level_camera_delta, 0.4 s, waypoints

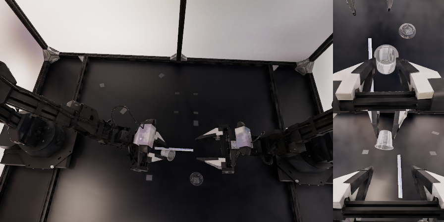R 112 683 182, -97 25 2, 2 0 100, 60. L -5 683 170, 77 63 -10, -14 1 -99, 31. Camera 782, 0 91 43, 100 0 0

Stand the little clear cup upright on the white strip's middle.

R490493510500503516501 L518491527496492464490
